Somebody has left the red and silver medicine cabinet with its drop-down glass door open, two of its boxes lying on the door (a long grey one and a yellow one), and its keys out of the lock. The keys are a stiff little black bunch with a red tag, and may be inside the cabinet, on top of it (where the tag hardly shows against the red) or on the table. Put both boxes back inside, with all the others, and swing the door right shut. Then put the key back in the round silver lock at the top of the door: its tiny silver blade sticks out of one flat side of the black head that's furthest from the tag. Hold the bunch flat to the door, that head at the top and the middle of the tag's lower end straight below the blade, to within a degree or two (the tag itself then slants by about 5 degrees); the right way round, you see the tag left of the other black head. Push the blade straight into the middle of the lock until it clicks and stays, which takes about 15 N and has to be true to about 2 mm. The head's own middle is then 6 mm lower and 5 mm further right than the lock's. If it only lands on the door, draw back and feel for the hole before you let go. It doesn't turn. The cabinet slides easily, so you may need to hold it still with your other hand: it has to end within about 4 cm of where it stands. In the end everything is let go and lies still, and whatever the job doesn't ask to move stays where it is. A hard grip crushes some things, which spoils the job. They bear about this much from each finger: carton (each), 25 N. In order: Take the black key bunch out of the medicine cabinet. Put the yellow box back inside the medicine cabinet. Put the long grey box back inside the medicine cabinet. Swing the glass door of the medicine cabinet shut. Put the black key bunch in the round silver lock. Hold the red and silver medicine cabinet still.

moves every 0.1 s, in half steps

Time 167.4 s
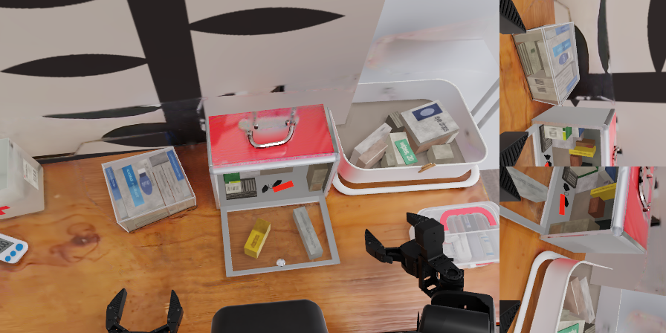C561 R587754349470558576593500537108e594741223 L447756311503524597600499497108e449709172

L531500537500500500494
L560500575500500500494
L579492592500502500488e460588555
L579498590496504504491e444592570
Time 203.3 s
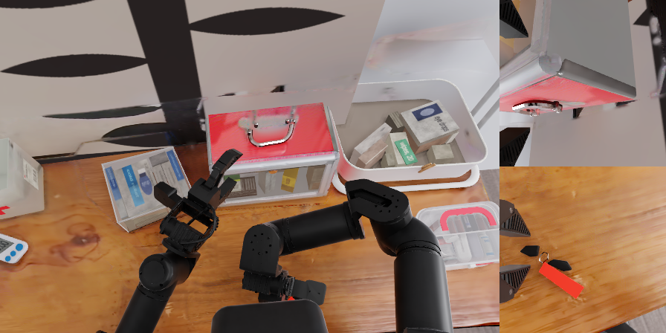C561 R527797316519596520478524405034e575698323 L499744384552531579517405526102e432750255

R504514502500500500493
R506514500498502500495
R506514502
R506514502e505520492
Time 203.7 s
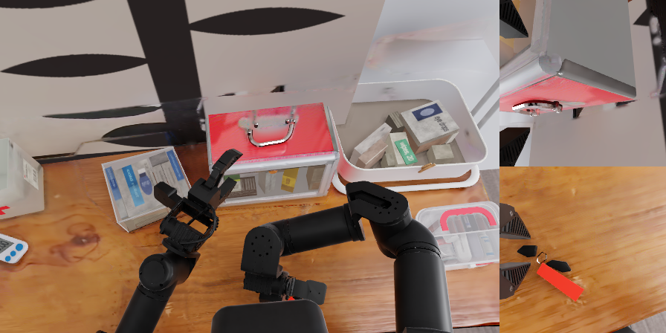C561 R528800317519596520478524405029e576700322 L499744384552531579517405526102e432750255

R504510500e505518492
R502508500500500500495
R502506502500500500495
R504504500500500500472
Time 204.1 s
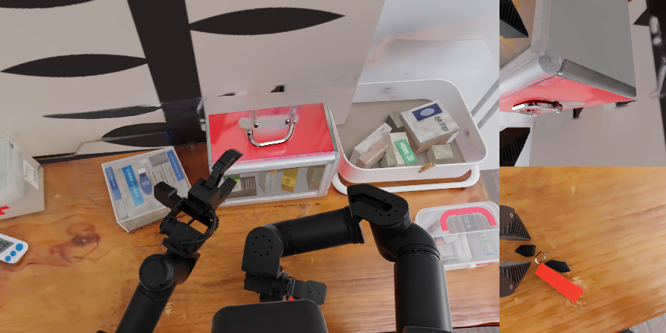C561 R528801317519596520478524405021e576702322 L499744384552531579517405526102e432750255

R504502500500500500474
R502502500500502498484
R502502500498502498486
R502502500498500500486
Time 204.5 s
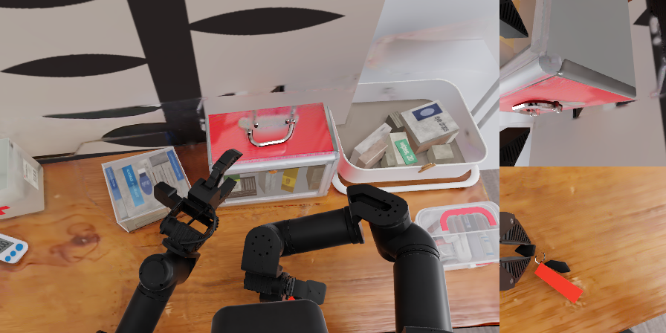C561 R528801317519596520478524405015e576702322 L499744384552531579517405526102e432750255

R502502500500500500486
hold
hold
hold
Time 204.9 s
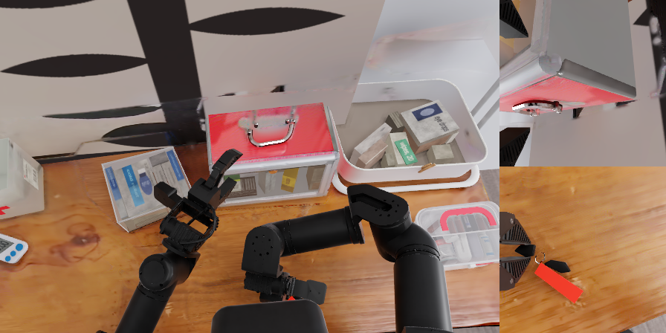C561 R528801317519596520478524405015e576702322 L499744384552531579517405526102e432750254

L500500472
L504500442
R498476496 L516494421505508510500
R496452496 L523486415510516523500
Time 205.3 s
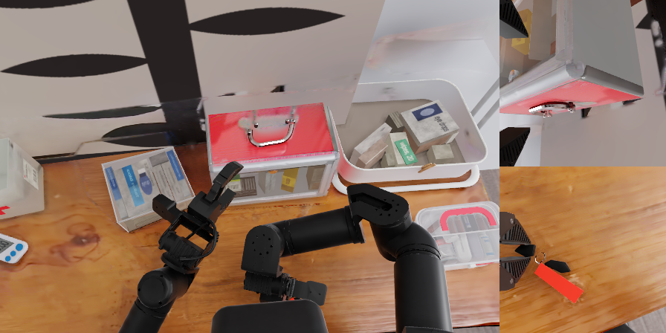C561 R528798316520596519478523405015e576700322 L499743373552532579523405522101e428749249

R490434505504498502490 L526474454519530540494
R489430509508498503490 L529464494526540552494
R485430517515498507490 L518456527534538557488
R484432525521498512490 L523460534536538557488
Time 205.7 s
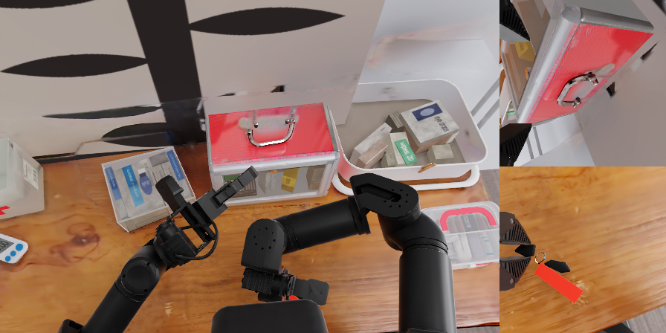C561 R526785318516595527478530407015e578692324 L505737372559538571559420493093e416741261

R483438535533498519490 L527464538536536559488
R482442547542496523490e538456503 L527464544538534559488
R484450547540500527490e542458499 L531470545538534557488
R490452555542502527490 L529478544538532559488
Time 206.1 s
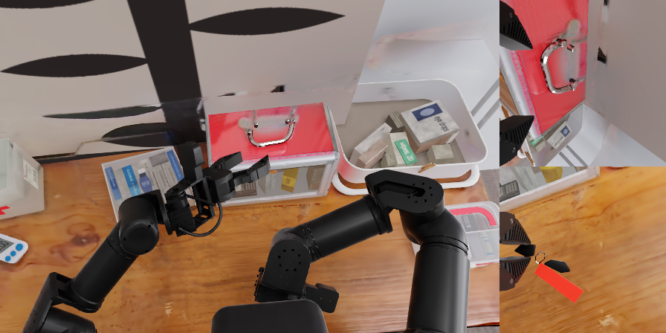C561 R522774328500584554470551419015e587686324 L510731382558544568581458458078e413728281

R494458552540504527490 L529486542537530561488
R492462546538506527490 L531490541537530561488
R495464544538508527490e537508487 L528520530523520540488
R497466542536510527490e531508486 L521548520510512521488
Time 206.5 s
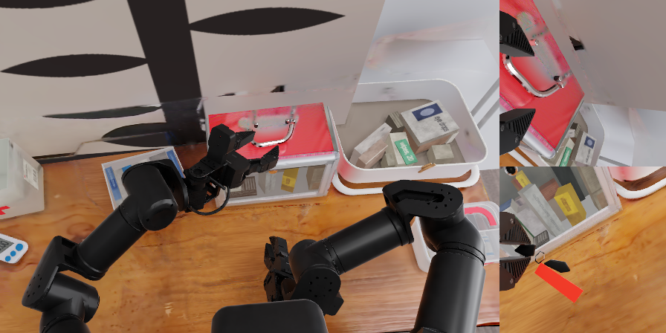C561 R520766340488563577454565440015e596689321 L515731390554549569579498439063e416717294

R500464546538510527490 L510554505501506510488
R498468546538510527490 L504534496498502502488e509518493
R503474538538510525490 L504522496498500500488e507520490
R505474539538510523490 L502526494498500500488
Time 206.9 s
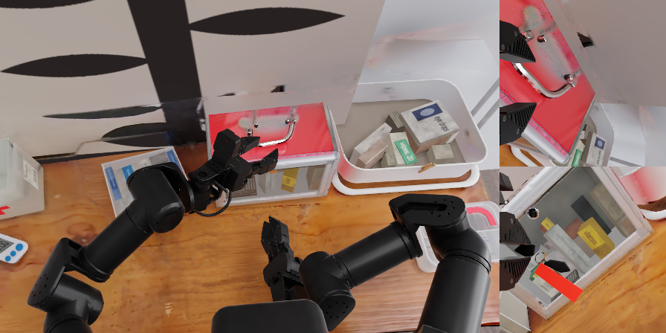C561 R519757350484533593437569465015e601696317 L516737391553549569579501438049e417720293

R513478533538510521490 L501536492498500500488
R520476532538510521490 L501552486498500500488
R522486526531508518490 L502564478496502502488
R520490524525506514490 L500568472494502504488
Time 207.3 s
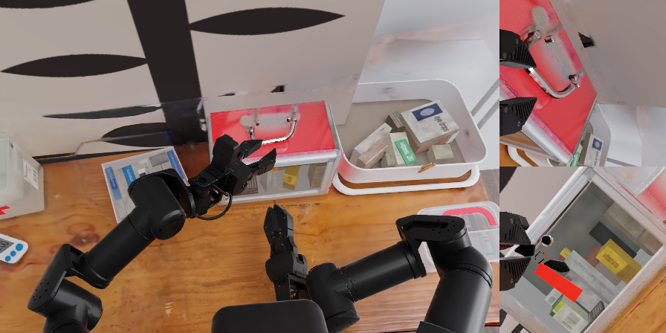C561 R522752357487505599425565486015e605706311 L516739391555545570579500439035e417722291

R510494527513504507490e514528475 L498562470494502506488
R504502528e516522477 L497566466491502507488
R503498518 L494564469489502507488
R501496508 L494564473487500507488
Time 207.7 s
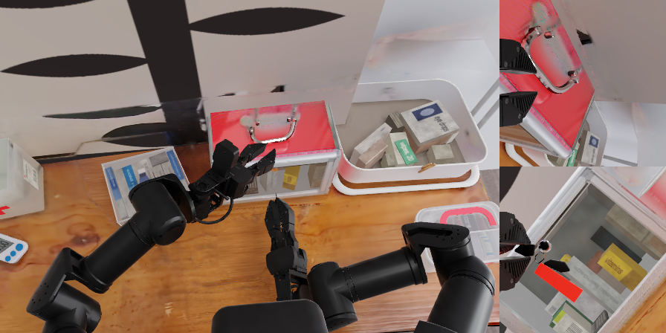C561 R522752361488502599424564490015e607710308 L517739389556543571579500438020e416723289

R500496502 L492564477487500509488
R500496502 L492564479489500509490
R500496502 L490570477487502511492e501510490
R500496502 L492562479489502509494
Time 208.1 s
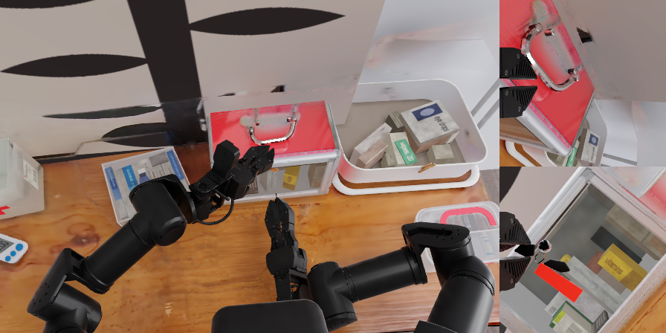C561 R523752361488502599424564490015e607710308 L518739388556543571578500438007e416723289

L487562481489500509495
L485562483489498509500
L485562485489498509500
L485562487489498509500
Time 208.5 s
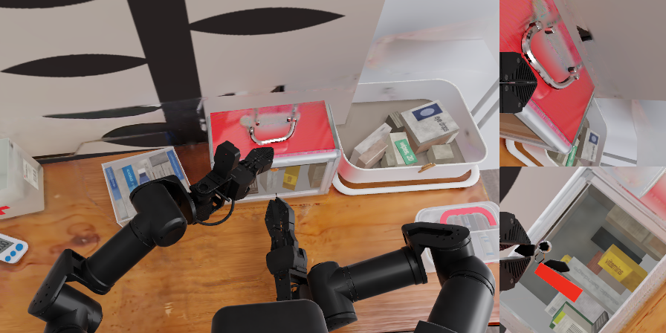C561 R523751361488501599424564490015e607710308 L518739388556543570578500438000e417724289

L485562487489500509500
R501500508 L485562487489500509500
R501500516 L485562487489498509500
R502498522 L485562487487498509500
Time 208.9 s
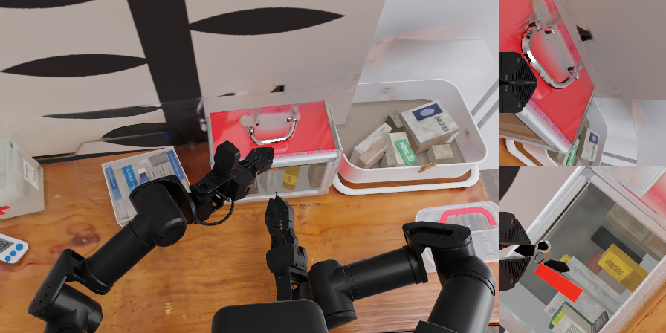C561 R522752362488502599424564489015e607710307 L518739388556543570578500438000e417724289

R502498524e509516485 L485562487489498509500
R504500522e510522481 L485562487489500511500
R507506517500504502490 L485562485489500511500
R503504516 L485562485489498509500
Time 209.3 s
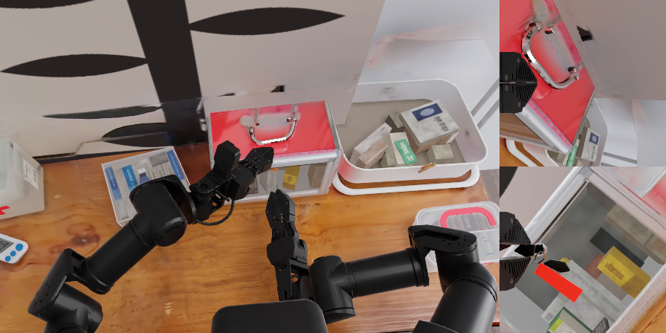C561 R523751367489501599424564491015e608712305 L518739388556543570578500438000e417724289

R499502518 L485562487489498509500
R498500520e501514490 L485562487489500509500
R498498522e503516486 L485562485489500509500
R505504518 L485562485489498509500
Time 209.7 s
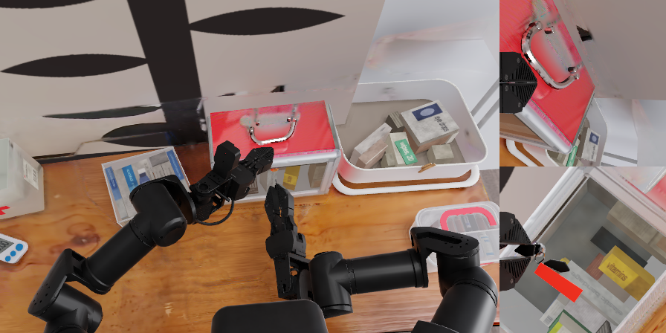C561 R523751371488501599423563490015e609713304 L518739388556543570578500438000e417724289

R505504516 L485562487489498509500
R501502516 L485562487489498509500
R500500520 L485562485489500509500
R498498522e496512494 L485562485489500509500
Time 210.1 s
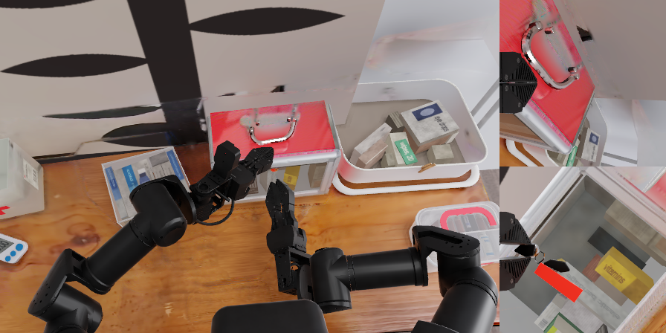C561 R523751374488501599423564491015e609713304 L518739388556543570578500438000e417724289

R496498522e494514494 L485562487489498509500
R499504518 L485562487489498509500
R497502518 L485562485489498509500
R495500518 L485562485489498509500
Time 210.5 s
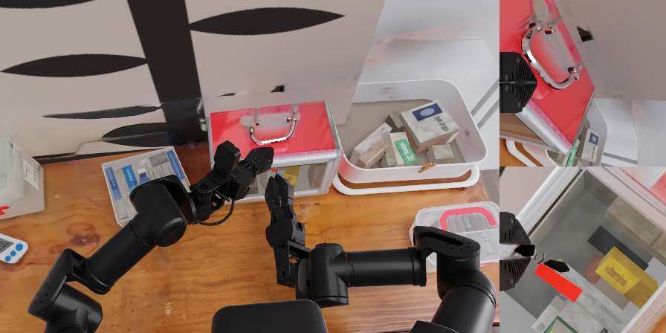C561 R523752378489501599424564491015e608714303 L518739388556543571578500438000e417724289

R497494516 L485562487489500509500
R499490512 L485562487489500509500
R501488512e500504496 L485562487487498509500
R505484512e502504494 L485562487487498509500
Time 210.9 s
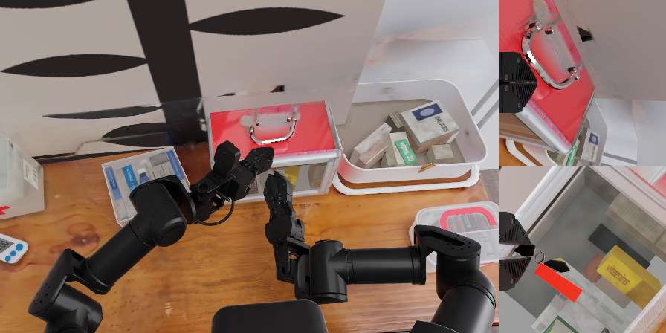C561 R522752379488502599424564489015e608714304 L518739388556543570578500438000e417724289

R505486512 L485562485489500509500
R505486516506504502490 L485562485489500509500
R505486518506504500490 L485562487489500509500
R505486518 L485562487489498509500
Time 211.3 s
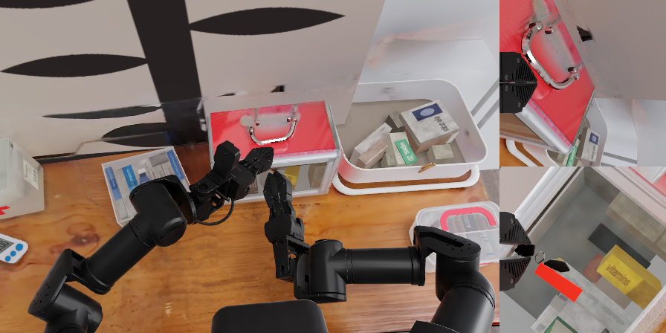C561 R522752380488502599423563489015e608715303 L518739388556543570578500438000e417724289

R504486520 L485562485489498509500
R504486522 L485562485489498509500
R504486524 L487562485489500509500
R506486527 L489562483487500509500
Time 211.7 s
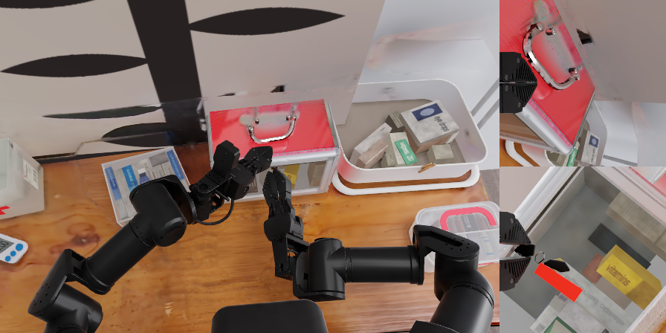C561 R522752381488502599424564489015e607715303 L517739389555543571579500439000e417724289

R506486527 L489562481487500509500
R500500500500500500490 L492562479487502509500
R500500500 L494562479487502509500
L494562479489502509500
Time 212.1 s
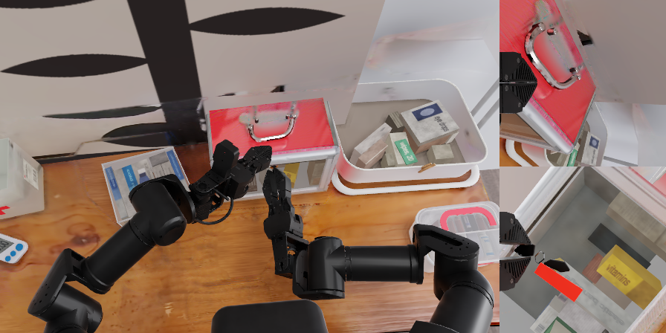C561 R521752382488502599424564489015e607715304 L517739389555544571579500439000e417724289

L494562479489502509500
L494562479487502509500
R502498496504500500490 L494562479487502507500
R503500492508500501490 L494562479489502507500
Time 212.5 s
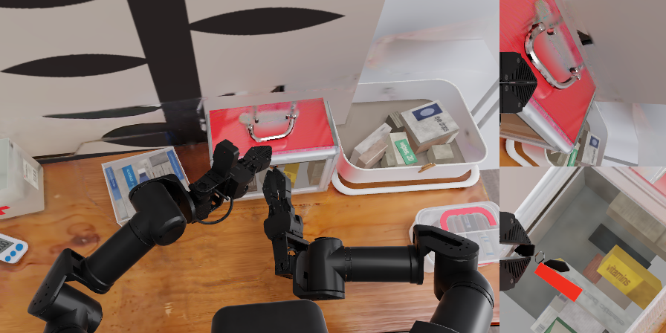C561 R522752382488501599423564490015e607715303 L517739389555544571579500439000e417724289

R503500490508500501490 L494562479489502509500
R502500494 L494564479487500509500
L494562479487500509500
L494562477489502509500
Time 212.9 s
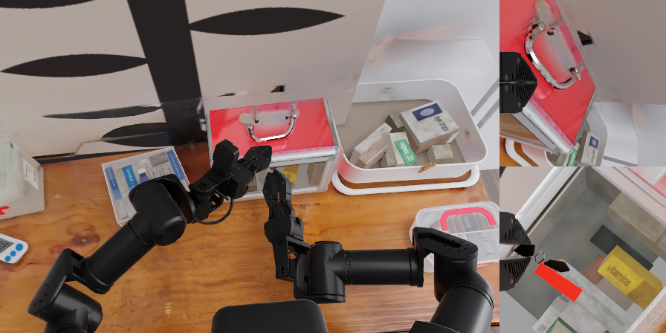C561 R522752381487498599423564491015e607716303 L517739389555543571579500439000e417724289

L494562477489502509500
L494562479489502509500
L494562479487502509500
L494562477487502509500
L494562479489500509500
L494562479489500509500
L494562477487502509500
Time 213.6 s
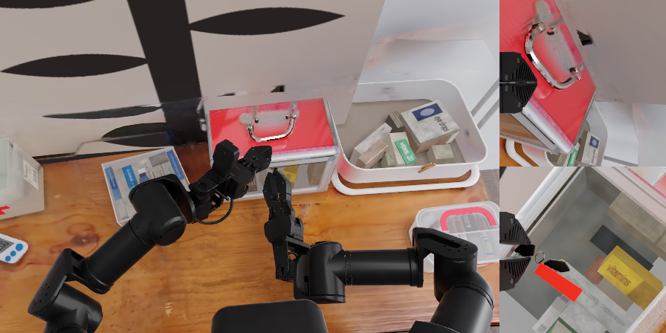C561 R522752381488498599423564492015e607716303 L517739389555544571579500439000e417724289

R499498508496502500490 L494562477487502507500
R499498514492502499490 L494562479489502507500
R499498514494500500490 L494562479489502509500
R499498512 L494564479487500509500
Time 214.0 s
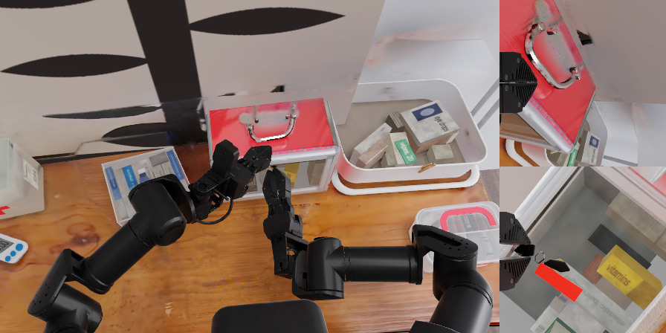C561 R521752382488501599423563490015e607715304 L517739389555543571579500439000e416724289

R500498506 L494562479487500509500
R500498504 L494562477487502509500
R500498504498500500520 L494562477489502509500
R500498504498500500520 L494562479489502509500
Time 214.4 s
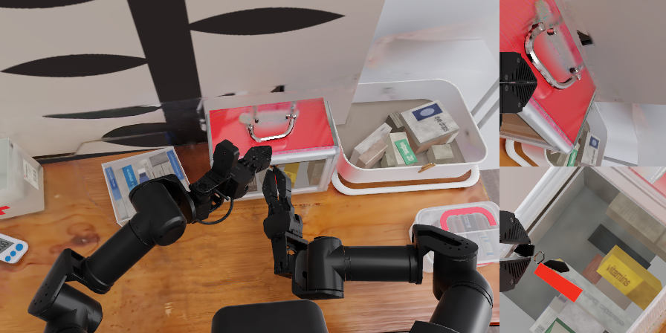C561 R522751383489501599423563490022e607715304 L517739389555543571579500439000e417724289

R500498504500498500516 L494562477487502509500
R498506500498498500507 L494562477487502509500
R496508498 L494562477487502509500
R494504498 L494562479487502507500
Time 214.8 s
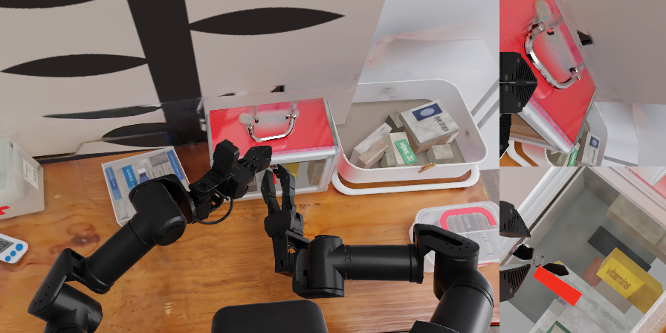C561 R522751383489502599423563490033e607715304 L517739389555544571579500439000e417724289

R496502498 L494562479489502507500
R496500498 L494562479489502509500
L494562477487500509500
L494562477487500509500
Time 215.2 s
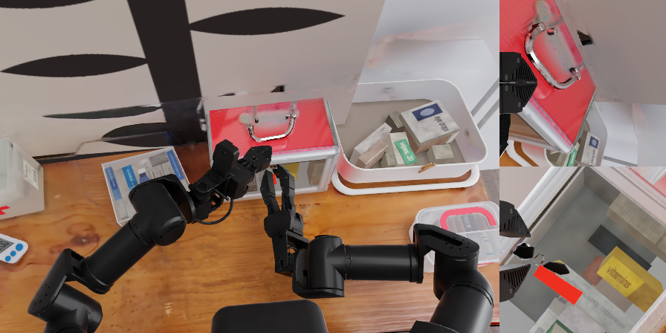C561 R522751383489502599423563490033e607715304 L517739389555544571579500439000e417723289

R501500488 L496534478489502509500
R502500476 L496504476489502509500
R508504446 L500476478491502507500
R512506423 L503446488
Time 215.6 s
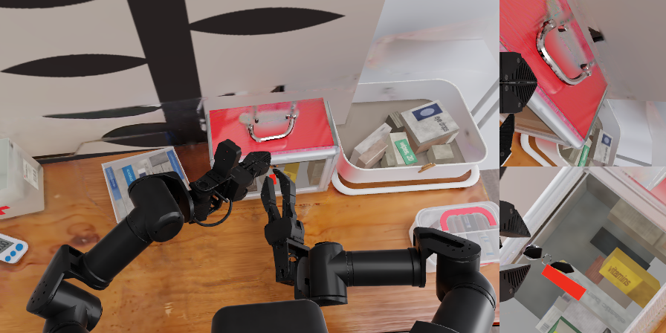C561 R522751376489501599423563490033e609716302 L516738385553551568579500438000e417721291

R511508413 L506416498
R511506415e521526460 L504422496
R509506435e517526461 L504454496
R510508455 L502482498e508504503
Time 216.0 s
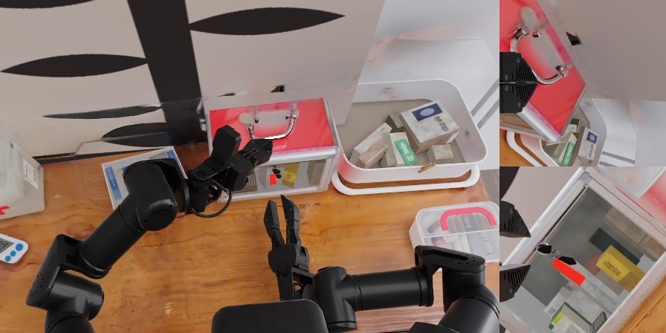C561 R524751361488502599423563489033e612719296 L517726386553550569579500439000e418717295

R506502480 L502502496e506508498
R504502494 L502502494
L502502494
L502502494
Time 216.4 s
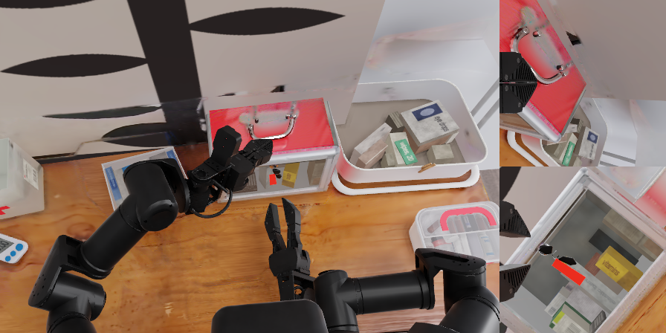C561 R524751360488502599423563490033e612720295 L517726385553550568579500438000e419718295

L502502496
L500502498
hold
hold
